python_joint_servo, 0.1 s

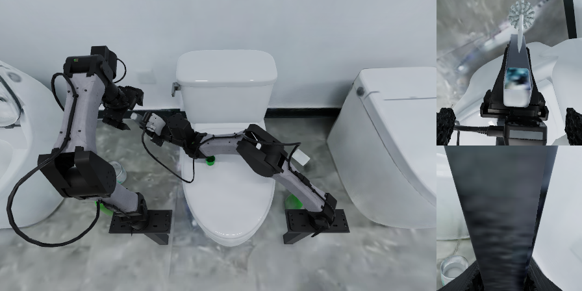R joints 62 145 105 34 -2 -17, 324 316 531, 44 89 -11, 87 -39 29, 26. L joints 5 84 94 -86 7 -63, 282 317 638, 23 -10 -97, 89 -38 25, 90. Camera -195 38 1228, 52 0 -85, 0 -100 0
right.servo_j([1.090, 2.528, 1.837, 0.589, -0.034, -0.294])
right.gripper.move(0.026)
left.servo_j([0.089, 1.474, 1.638, -1.505, 0.122, -1.098])
left.gripper.move(0.090)

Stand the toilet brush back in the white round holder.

right.servo_j([1.094, 2.526, 1.837, 0.589, -0.025, -0.293])
right.gripper.move(0.000)
left.servo_j([0.104, 1.486, 1.470, -1.301, 0.143, -1.052])
